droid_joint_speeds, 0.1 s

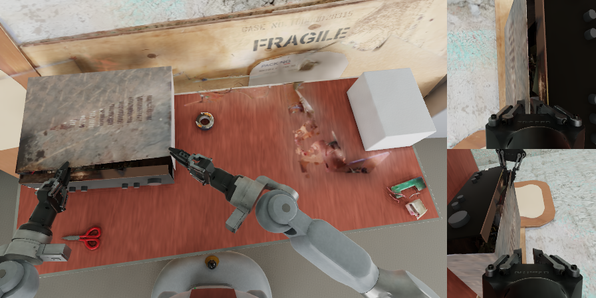R joints -58 52 -17 122 -51 2 -14, 398 99 238, 53 84 -11, 17 2 99, 19. L joints 143 -40 -61 -127 35 10 -11, 380 383 175, 95 -10 -31, -31 1 -95, 16. Camera 153 3 936, 34 -4 -94, -1 -100 4

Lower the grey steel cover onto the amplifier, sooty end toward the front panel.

[0.00, 0.00, 0.00, 0.00, 0.00, 0.00, 0.00, 0.80, 0.17, -0.13, -0.09, -0.06, 0.04, -0.09, -0.05, 0.86]
